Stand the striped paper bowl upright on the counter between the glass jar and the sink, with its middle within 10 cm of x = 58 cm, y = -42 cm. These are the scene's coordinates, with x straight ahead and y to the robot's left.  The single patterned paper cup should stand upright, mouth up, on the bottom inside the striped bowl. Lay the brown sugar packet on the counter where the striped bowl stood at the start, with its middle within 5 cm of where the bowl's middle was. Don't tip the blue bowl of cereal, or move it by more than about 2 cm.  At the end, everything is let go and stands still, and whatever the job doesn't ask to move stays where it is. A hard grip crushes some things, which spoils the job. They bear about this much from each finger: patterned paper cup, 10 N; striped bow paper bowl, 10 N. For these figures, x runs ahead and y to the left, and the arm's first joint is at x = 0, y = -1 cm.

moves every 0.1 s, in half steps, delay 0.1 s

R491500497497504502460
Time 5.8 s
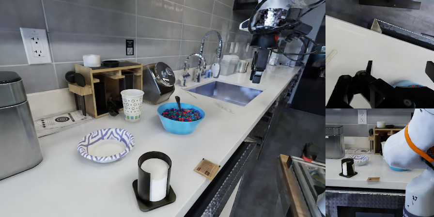C524 R580536389497599489461489408088e659445307

R481502494493510505460
R465504488489518508460
R451504485485524510460
R434504482480532514460
R423504483477538516470
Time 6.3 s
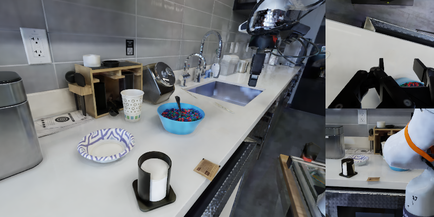C524 R577537386493599484456483412049e658445308

R414504482475542517480
R411504484473544517490
R408504483473544517500
R408504483471544518500
R408504483471546518500
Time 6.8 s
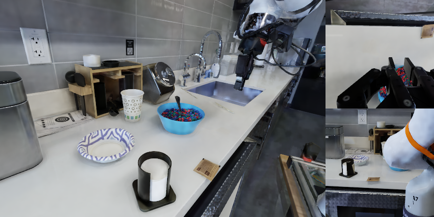C524 R562538381477593472439464429024e654443313

R408506483471546518500
R410508482473546517500
R413512480473546517500
R414516477471546518500
R417518475471546518500
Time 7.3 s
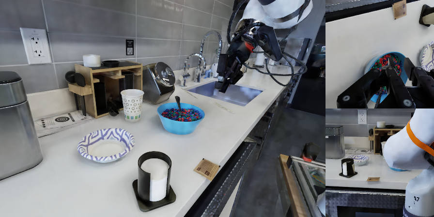C524 R546539377458584465429446455024e650441318

R418520477471546518500
R420520475470546516500
R417524475480538514500
R412526476491528511500
R415526476498520508500
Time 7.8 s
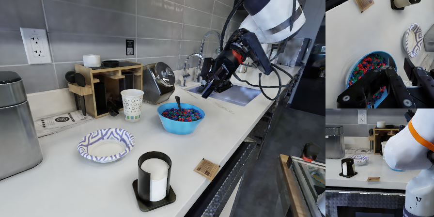C524 R530542371440572465429432484024e646440323

R412528476503514508500
R412532476507510507500
R409534478510510508500
R429526489509506506500
R425528491511506505500
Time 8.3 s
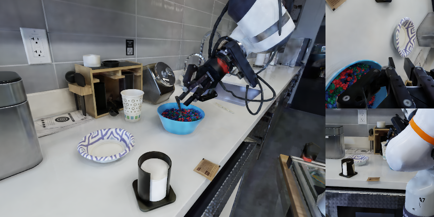C524 R516547365433568470431428490024e638439328

R421528494511506505500
R408530491512508506500
R425526494511506505500
R422532493512506504500
R423532495511506505500
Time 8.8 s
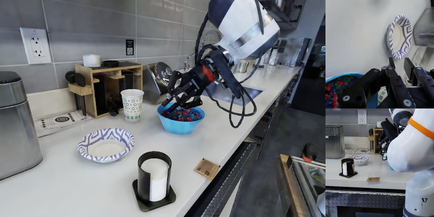C524 R503551361429566475434426489024e625438329

R424530496511506505500
R441524499509504503500
R448522502511504502500
R453518503511504502500
R455516502509504503500
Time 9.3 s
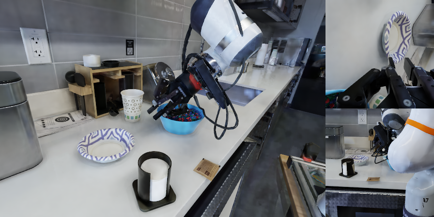C524 R493556358427565478436424489024e614439329

R460514501508504502500
R465512502508504502500
R475510505507504500500
R476508504507504500500
R476506504507504500500
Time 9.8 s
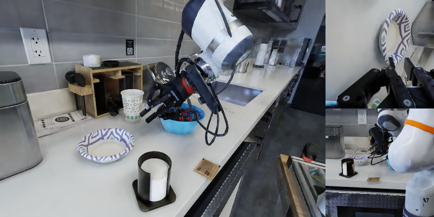C524 R488558357426564480437423488024e608440328

R473506504507504503500
R474508501507504503500
R479508505507502500500
R485506506507502500500
R487504506506502498500
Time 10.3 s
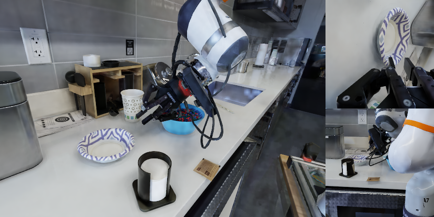C524 R486559356425564482438423488024e605441328

R490500507
R492500506
R492500506
R493500505
R495502503
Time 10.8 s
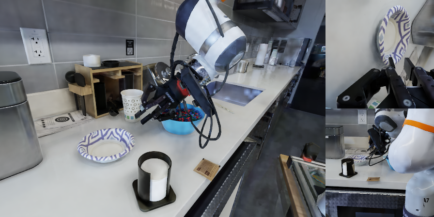C524 R485559357425564483437423487024e604441328

hold
hold
hold
hold
hold
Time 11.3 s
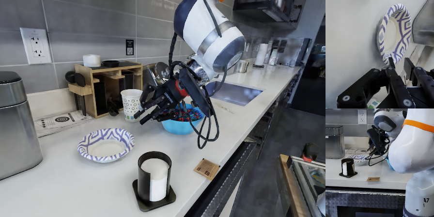C524 R484559357425565484437424486024e603441328

hold
R501504497
R500508493
R499514491
R498518487
R498520487
R495520486
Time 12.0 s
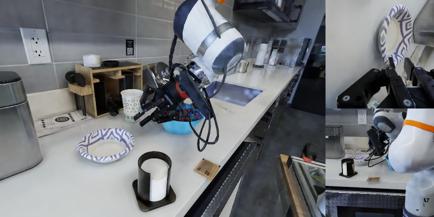C524 R484561356425564484437424487024e602442327

R496514491
R493514490
R493514490
R494516487
R494518487
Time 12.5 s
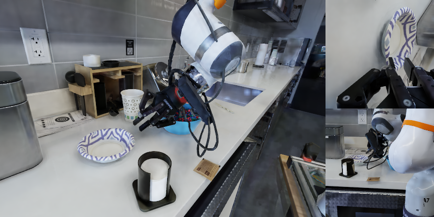C524 R484564355425565485437424486024e600442327

R494518487
R494518487
R493512490
R492512489
R490512490
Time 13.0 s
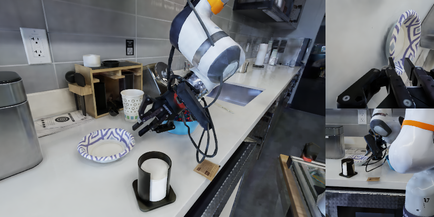C524 R484567353426565485436424486024e598443327

R489514488
R488516486
R488516486
R488516486
R489512488
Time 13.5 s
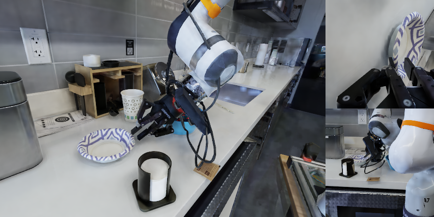C524 R483569352426566486436425486024e595444326

R488512489
R485510489496498505500
R482512488496498505500
R482514488496496505500
R480514489498496504500
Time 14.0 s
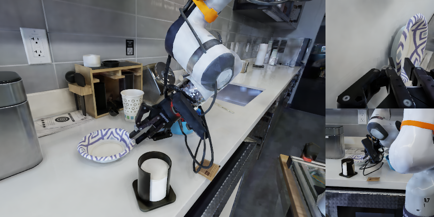C524 R482572351426566486436425486024e593445326

R480514489
R483510490
R482510491
R482510491495498503500
R480510492495498503500
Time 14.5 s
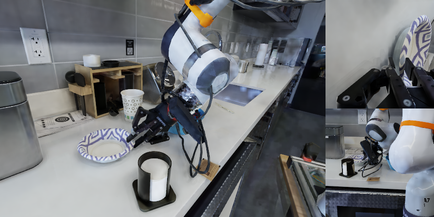C524 R480575350426566486436425486024e590447325

R483508493495498503500
R480508492496498505500
R480508492496498505500
R480506492
R483508493
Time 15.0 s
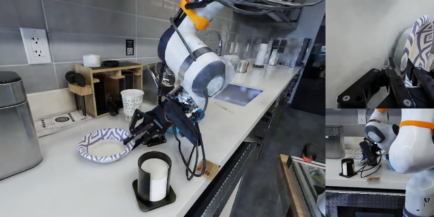C524 R478576349426565486436424486024e587448325

R483510493
R484514491
R500500500500500500500
R500500500
hold
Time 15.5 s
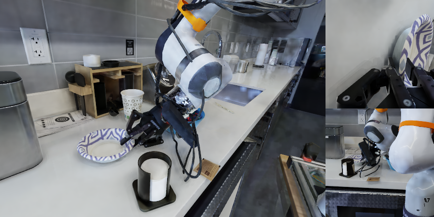C524 R476577349425565486437424486024e586449325

hold
R503506501500500500488
R503510501500500500488
R503510501500500500491
R500506500
R500506500
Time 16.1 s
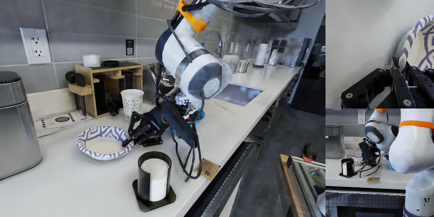C524 R476577349425565486437424486012e586449325

R500506500
R500490500
R499476498
R500452500
R502430499
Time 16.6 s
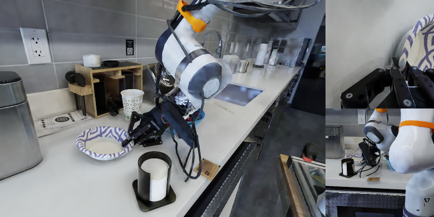C524 R476577349425565486437424486013e586449325

R512408499
R519392496
R527394496
R536404492
R536434489
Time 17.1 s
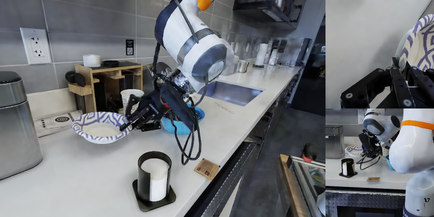C524 R474564351425565488437424484013e593445325

R535460488494500499500
R530482487493498497500
R525492487495498496500
R521494488
R519492489
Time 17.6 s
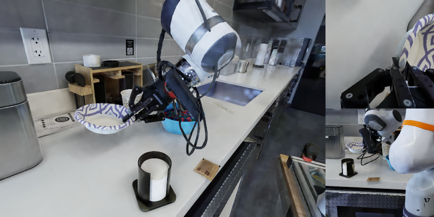C524 R477558351425565487437424485013e599443325

R516490491
R513490494
R508492497
R503496498
hold
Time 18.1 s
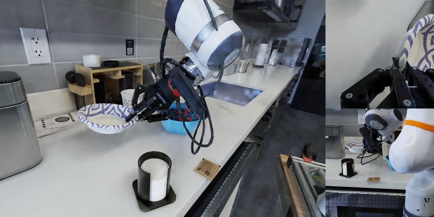C524 R479557350425565486436424486013e602442325

hold
R497504502
R497504502
R497504502
R497504502
R497504502
R497502502
R497502502
R497502502
R497502502
R497502502
R497502502
R496502501
R496502501
R496500501
R494498502
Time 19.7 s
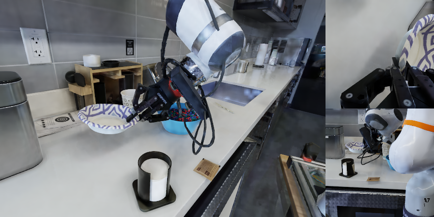C524 R479557349426565486436424486013e602442326

R496498501
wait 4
R515496507500502500500
R530492511500504500500
R555486520500508500500
R579480523499510498500
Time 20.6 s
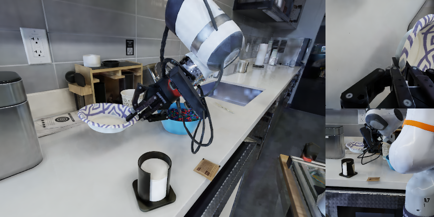C524 R479557351426565486436424486013e602442326

R600472525499510498500
R613464526498510501500
R610462521498510501500
R611462523497510502500
R612466524496510501500
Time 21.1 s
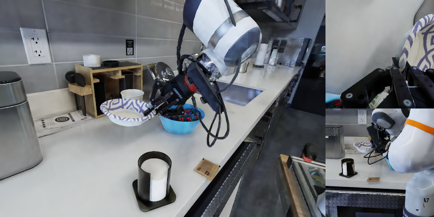C524 R492555358426567492434426490013e612439327

R614468528497510499500
R590474518496508501500
R588476522497508502500
R588478529496508501500
R596482540497510499500
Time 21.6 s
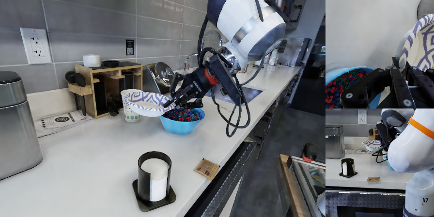C524 R506551365426567496433426495013e627438328

R580484527496508501500
R577484530497508502500
R577486537497508502500
R582488548497510502500
R567490534497508502500
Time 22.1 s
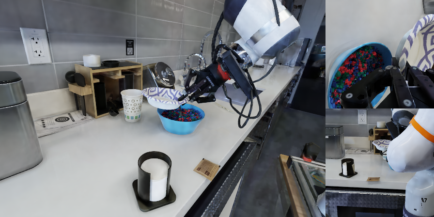C524 R517549375427569501431427498013e637439328

R564490536497508502500
R559492539494508502500
R563494551494508502500
R551496535493506505500
R550498536493504505500
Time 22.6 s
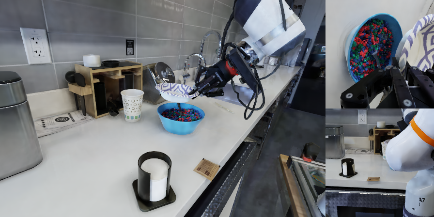C524 R528548388429570507430429503013e643439326

R549498539493504505500
R554498550492504503500
R541498535493504505500
R539496541493504505500
R536496548493506505500
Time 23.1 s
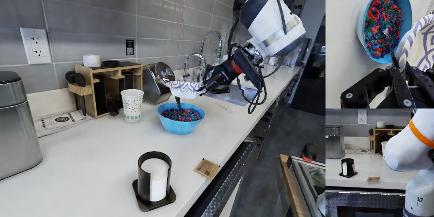C524 R537549399430571510429429507013e644440325

R542496561493506505500
R533498548492504503500
R532504553494504502500
R531508559493506500500
R535510568494506499500
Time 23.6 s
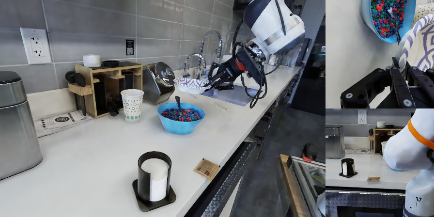C524 R544548410430570514430429511013e644440326

R528510554494504499500
R527514559496504501500
R527516564496504501500
R533518575496506501500
R524514559
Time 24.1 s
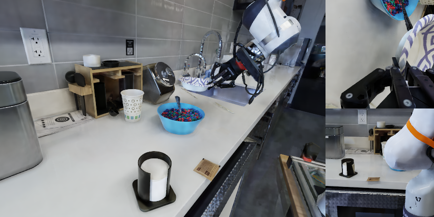C524 R550549423432571517430430516013e639439329

R525516563498502501500
R522518567498502501500
R526520579498504501500
R520518564
R519520570498504501500
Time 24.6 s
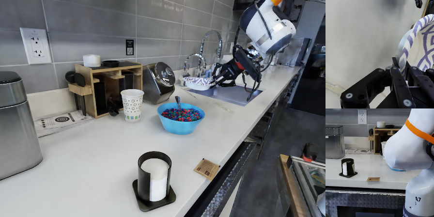C524 R557551435434573520430431521013e632439334

R516520569498504501500
R516520569
R516520565499502503500
R513518557501502502500
R509514548
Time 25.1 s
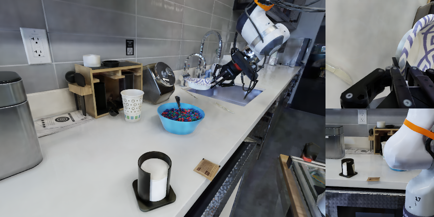C524 R561554447436574522430433525013e621440340

R505510538502500503500
R503506529
R502504523
R502502520502500506500
R502500520
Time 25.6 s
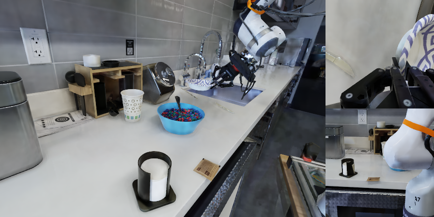C524 R563557453438575524430434526013e615442344

R502500520
R503500518
R501498512
R497498507
R497496502502496506500
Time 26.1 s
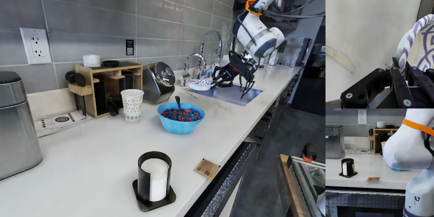C524 R564558456438575524430434527013e612443345

R496494501502496506500
R496494501502496506500
R498494501
R498496501
hold
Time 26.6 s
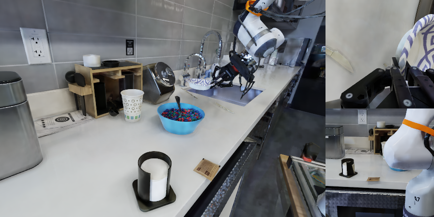C524 R563557457436573524431432526013e612443346

hold
hold
hold
R489510505
R478520513
R463538523
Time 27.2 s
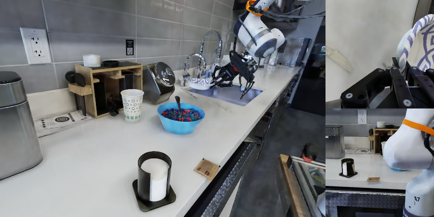C524 R563557457435572524432431525013e611444346

R451554534
R461548527
R468556527
R476556524
R480552524
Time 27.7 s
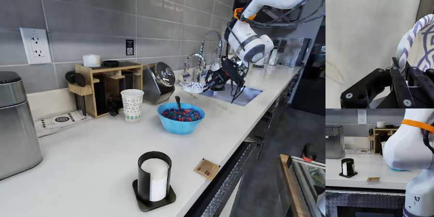C524 R555564461435573524432431525013e601448351

R488542521
R491538516
R496532512
R497528509
R497526507
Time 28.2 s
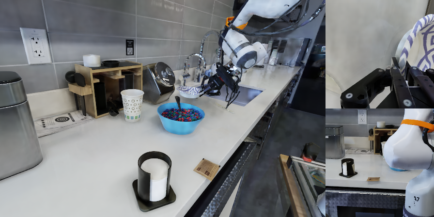C524 R553571463436573524431432525013e594453355

R499524506
R499516503
R499516503
R499516503
R499516503
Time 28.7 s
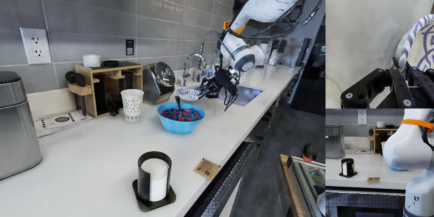C524 R552575464436573524431432525013e592455357

R501512502
R501508502
R503504501
hold
hold
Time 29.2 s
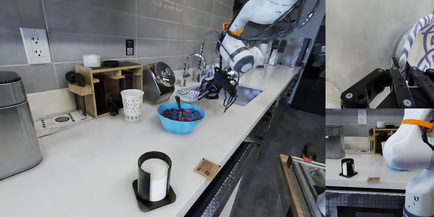C524 R552576464436573524431432525013e591456357

hold
hold
hold
hold
hold
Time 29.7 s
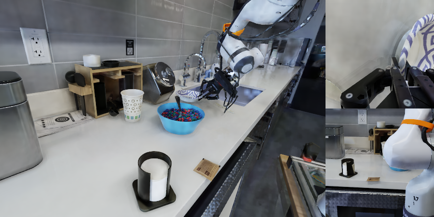C524 R552577464436573524432432526013e592456358

hold
hold
hold
R500498500500502500513
R500498500500502500513
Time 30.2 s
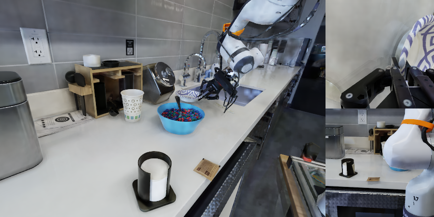C524 R552577464436573524432432525014e592456358

R500498500500502500510
hold
R513486494
R523472491
R541450481
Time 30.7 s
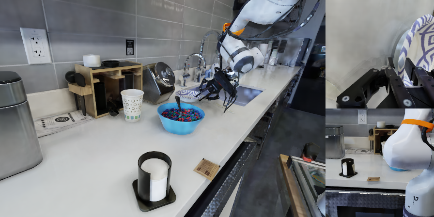C524 R552576464436573524432431525026e593455357

R558432472
R552418442488506504500
R537408416479514508500
R507410388468520513500
R484414368461526517500
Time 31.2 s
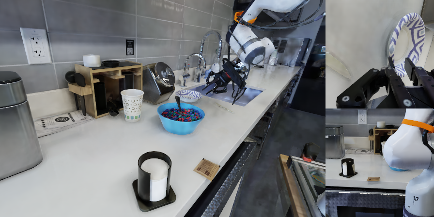C524 R559564461436573524434431530026e603448352

R471426367459526519500
R470438372461526517500
R473450387464522515500
R469458395466522514500
R462464400464522515500
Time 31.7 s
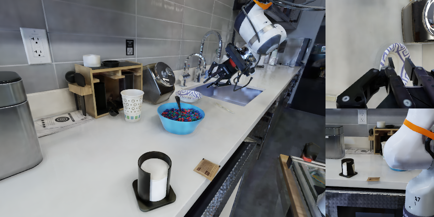C524 R554551443431570519447434553026e622440339

R460472408468522513500
R453478411465522512500
R447484413463524513500
R453488425466520511500
R446494430466522511500
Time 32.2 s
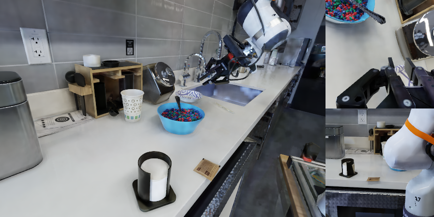C524 R544545428427567514460441570026e632439332

R439496433465524512500
R439500437468524513500
R432504438466524511500
R431506439466524511500
R430508441466524511500
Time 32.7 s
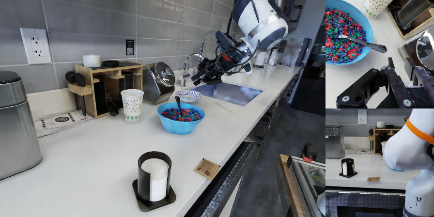C524 R532543418423563512474452584026e633439331

R428510443466524511500
R427512444464524511500
R429516447465524510500
R424522453464524508500
R417524458464526508500
